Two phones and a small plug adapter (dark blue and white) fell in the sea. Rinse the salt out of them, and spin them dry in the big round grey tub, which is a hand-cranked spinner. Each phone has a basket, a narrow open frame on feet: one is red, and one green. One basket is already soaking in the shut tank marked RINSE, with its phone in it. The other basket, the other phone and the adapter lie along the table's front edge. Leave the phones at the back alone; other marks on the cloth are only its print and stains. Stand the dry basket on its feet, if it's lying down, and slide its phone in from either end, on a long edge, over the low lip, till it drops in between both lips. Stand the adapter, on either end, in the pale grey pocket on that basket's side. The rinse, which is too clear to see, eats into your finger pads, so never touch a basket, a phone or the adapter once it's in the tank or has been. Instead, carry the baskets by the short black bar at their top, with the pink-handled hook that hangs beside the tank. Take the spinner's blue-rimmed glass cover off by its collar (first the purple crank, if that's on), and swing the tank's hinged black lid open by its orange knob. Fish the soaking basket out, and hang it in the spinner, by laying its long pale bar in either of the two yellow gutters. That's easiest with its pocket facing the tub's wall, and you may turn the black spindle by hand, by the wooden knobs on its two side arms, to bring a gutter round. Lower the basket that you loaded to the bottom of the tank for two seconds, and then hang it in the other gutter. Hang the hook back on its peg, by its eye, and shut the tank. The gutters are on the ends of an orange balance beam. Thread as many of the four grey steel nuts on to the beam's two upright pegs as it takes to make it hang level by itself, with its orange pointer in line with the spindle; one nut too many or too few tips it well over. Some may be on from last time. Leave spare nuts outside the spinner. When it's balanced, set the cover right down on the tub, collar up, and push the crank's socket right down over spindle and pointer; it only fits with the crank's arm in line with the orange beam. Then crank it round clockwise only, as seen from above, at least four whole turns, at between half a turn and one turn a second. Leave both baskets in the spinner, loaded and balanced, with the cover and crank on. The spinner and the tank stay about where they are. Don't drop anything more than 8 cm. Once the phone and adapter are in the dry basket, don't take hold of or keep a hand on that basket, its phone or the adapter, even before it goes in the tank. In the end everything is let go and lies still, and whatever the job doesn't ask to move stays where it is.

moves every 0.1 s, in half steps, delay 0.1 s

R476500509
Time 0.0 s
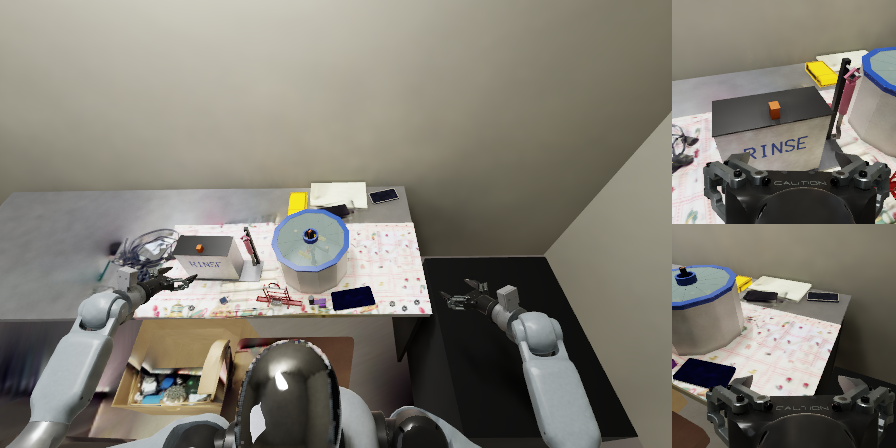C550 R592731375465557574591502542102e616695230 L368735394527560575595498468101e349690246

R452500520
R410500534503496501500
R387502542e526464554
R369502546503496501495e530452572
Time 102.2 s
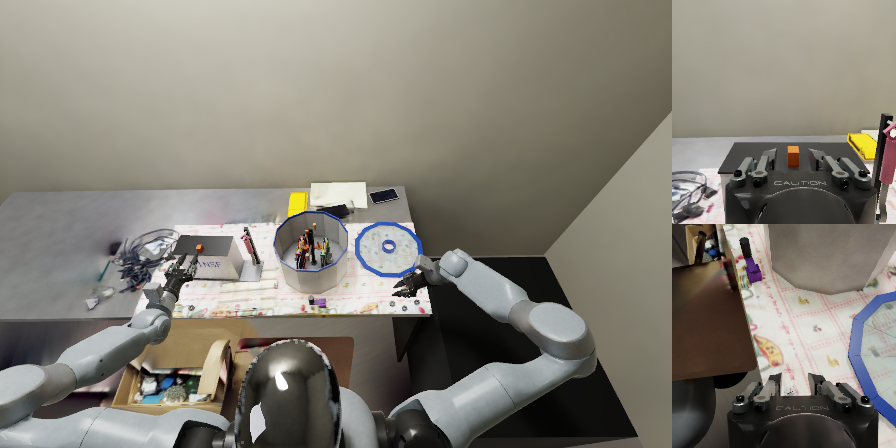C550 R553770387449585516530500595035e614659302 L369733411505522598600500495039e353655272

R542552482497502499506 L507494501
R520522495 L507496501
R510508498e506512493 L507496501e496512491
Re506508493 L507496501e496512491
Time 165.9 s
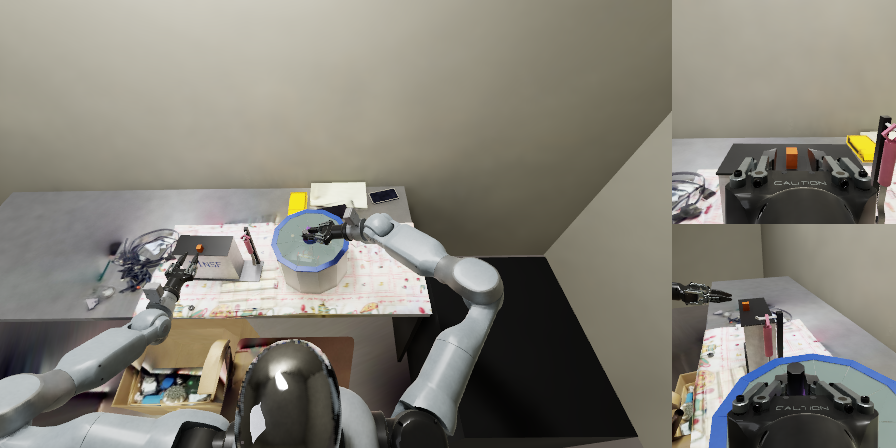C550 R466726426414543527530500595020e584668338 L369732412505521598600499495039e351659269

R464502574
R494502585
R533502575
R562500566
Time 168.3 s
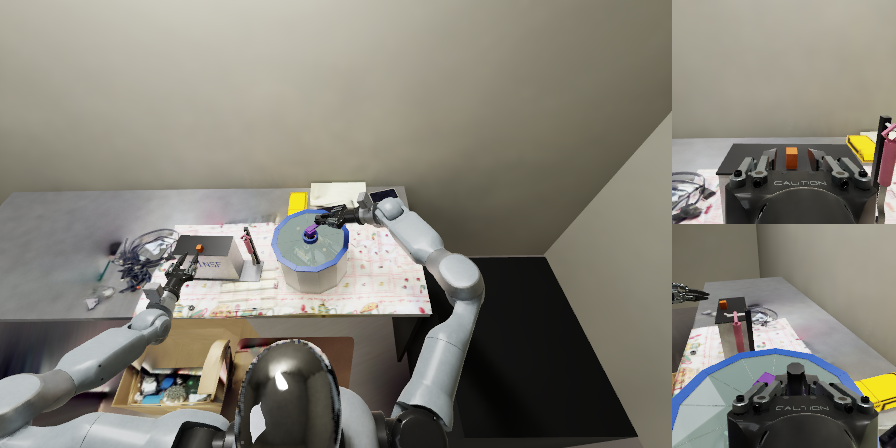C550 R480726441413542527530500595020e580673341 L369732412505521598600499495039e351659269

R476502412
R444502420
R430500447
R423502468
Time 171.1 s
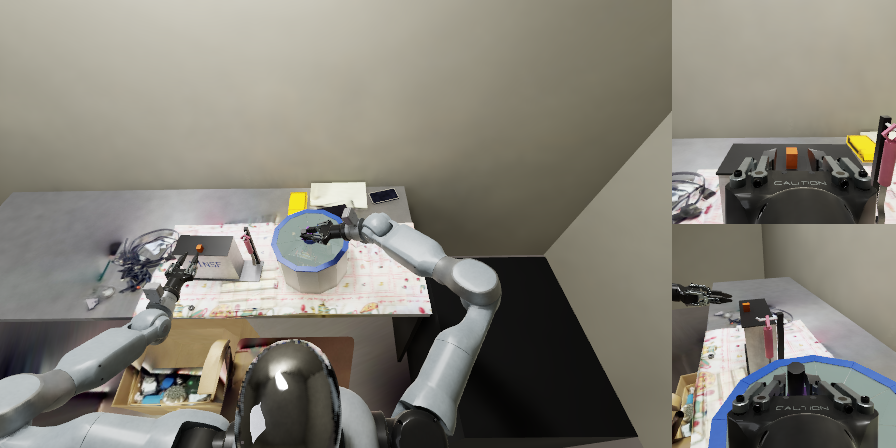C550 R466726425413542526529500596033e586671337 L369732412505521598600499495039e351659269

R504496503501502502512
R504496505
R504496505
R503494507
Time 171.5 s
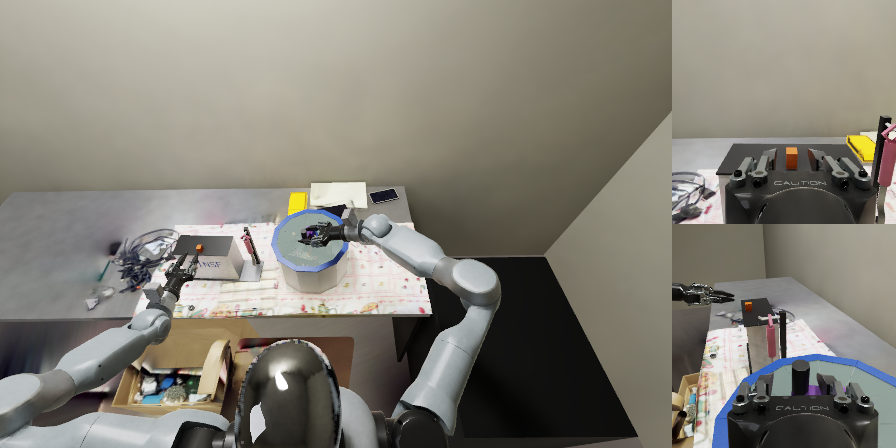C550 R466727424413542526529501596054e586671337 L369732412505521598600499495039e351659269

R503494507
R525478501
R547462496
R576438488
R591426477
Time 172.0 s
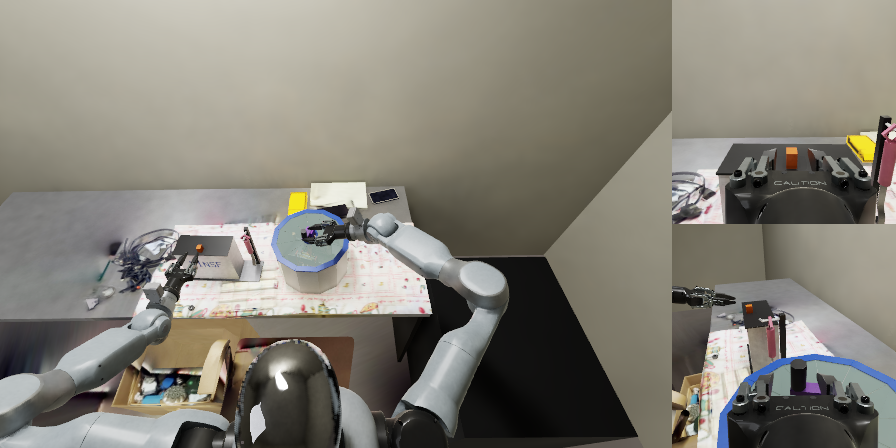C550 R472723423413542526529501596054e590669334 L369732412505521598600499495039e351659269

R578436483
R555452490
R526478494
R512488503
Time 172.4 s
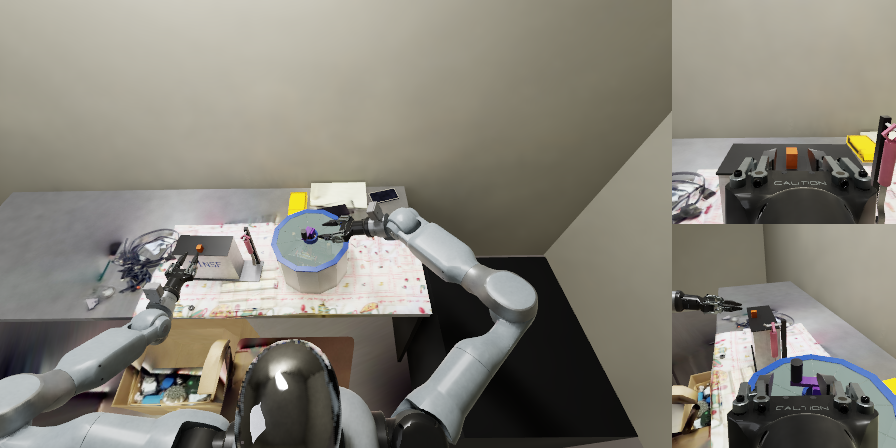C550 R485713419413542526529501596054e599665326 L369732412505521598600499495039e351659269

R504496503
R504494503
R504496503
R502498504
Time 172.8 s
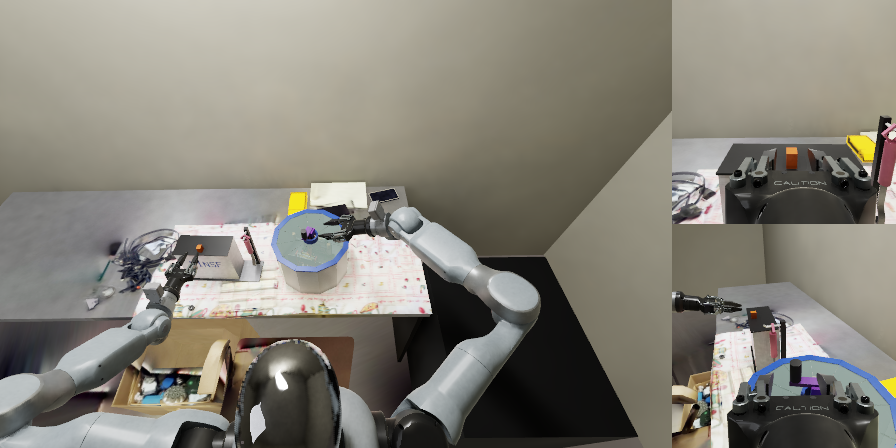C550 R485712419413542526529501596054e600665325 L369732412505521598600499495039e351659269

R502498504
R502498504
R504498503
R504498503
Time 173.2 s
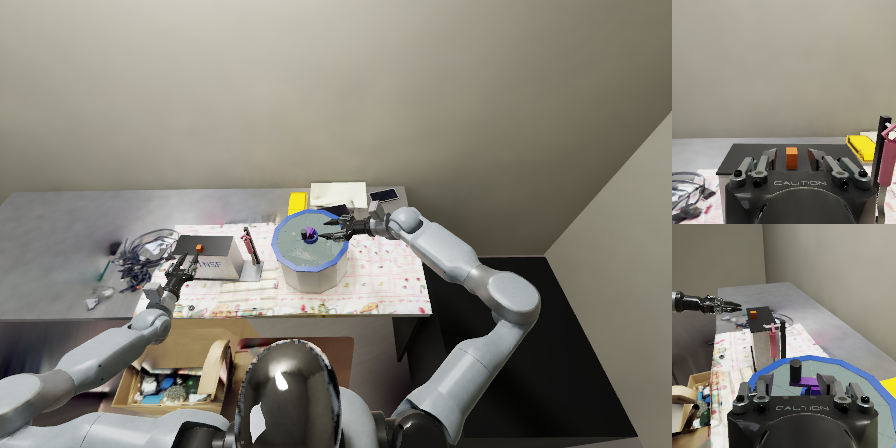C550 R486712419413542527529501596054e600665325 L369732412505521598600499495039e351659269

R502498504
hold
hold
hold
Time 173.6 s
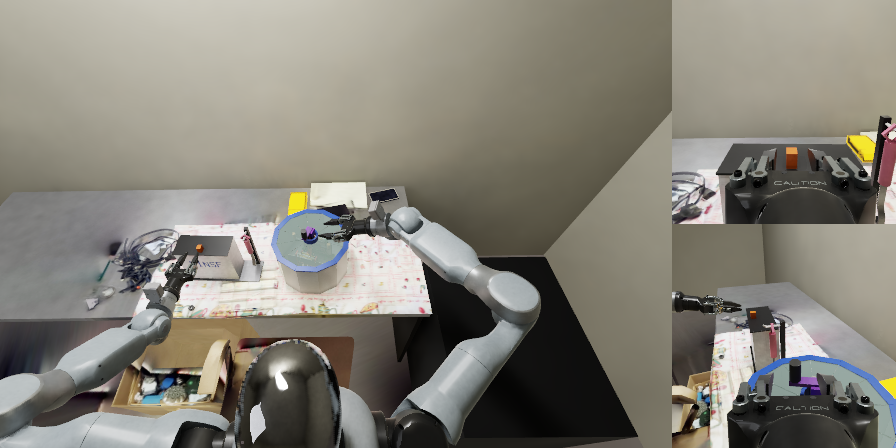C550 R486712419413542527530501596054e600665325 L369732412505521598600499495039e351659269

hold
hold
hold
hold
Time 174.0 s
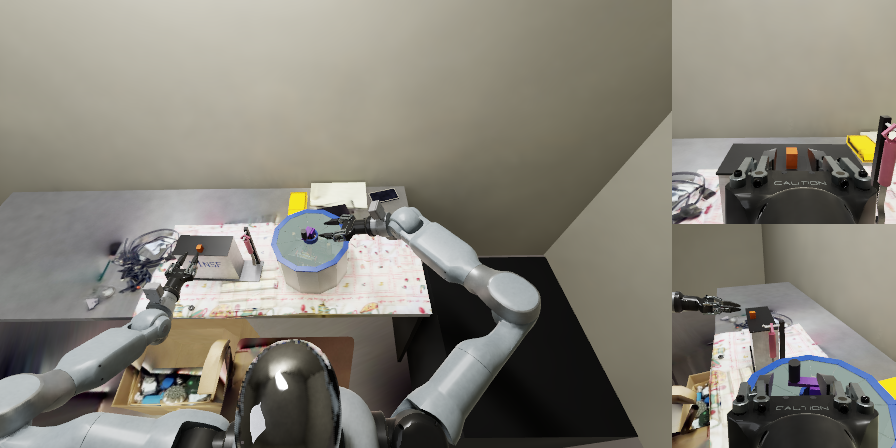C550 R486712419413542527530501595054e600665325 L369732412505521598600499495039e351659269

done
